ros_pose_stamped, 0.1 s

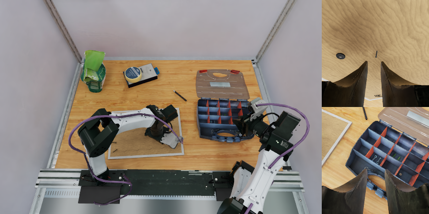R 208 -291 225, 79 47 -40, 51 -86 1, 30. L 208 80 41, -1 -2 -100, -87 49 0, 19. Camera -155 14 969, 49 2 -87, 1 -100 -2
right_pose: {position: {x: 0.2082, y: -0.2908, z: 0.2252}, orientation: {x: -0.805, y: -0.225, z: -0.530, w: 0.143}}
right_gripper: {position: 0.0296}
left_pose: {position: {x: 0.2078, y: 0.0796, z: 0.0412}, orientation: {x: 0.507, y: -0.862, z: 0.007, w: 0.010}}
left_gripper: {position: 0.0185}

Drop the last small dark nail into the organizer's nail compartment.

right_pose: {position: {x: 0.2082, y: -0.2910, z: 0.2251}, orientation: {x: -0.806, y: -0.224, z: -0.529, w: 0.143}}
right_gripper: {position: 0.0298}
left_pose: {position: {x: 0.2065, y: 0.0798, z: 0.0324}, orientation: {x: 0.511, y: -0.860, z: 0.005, w: 0.011}}
